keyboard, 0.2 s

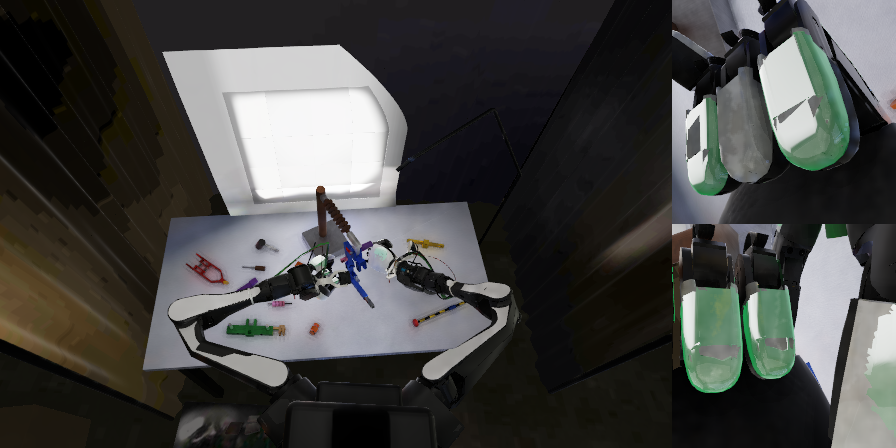R 186 1253 715, 2 97 23, 93 6 -36, 17, tips 45 98 72, 49 55 77, 24 79 11, 36 79 -5, 51 78 -21. L -15 1071 595, 22 18 96, 4 98 -19, 2, tips 22 -89 64, 22 -59 66, 16 -78 7, 32 -76 -5, 50 -74 -17. Camera 1306, 0 83 56, 100 0 0

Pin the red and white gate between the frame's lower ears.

R> s4 k2 e1 j3 x17 L> a11 f7 w8 k3 q3 l1 z6
